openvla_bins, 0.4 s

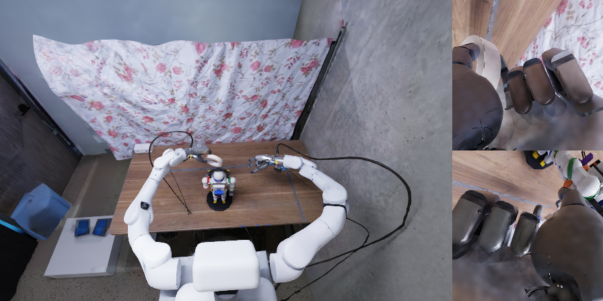R 153 121 1234, -64 71 30, 27 57 -78, 33, tips -46 -134 237, -46 -177 240, -20 -140 138, -1 -142 133, 16 -149 128. L -123 58 1292, 8 54 84, 32 -81 49, 22, tips -83 146 212, -83 182 217, -43 152 124, -25 150 119, -8 162 111. Camera 1284, 1 -65 -76

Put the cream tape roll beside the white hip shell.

143 138 164 115 142 135 97 128 128 128 128 128 128 128 128 128 128 128 128 128 128 128 120 146 161 111 111 123 0 128 128 128 128 128 128 128 128 128 128 128 128 128 128 128
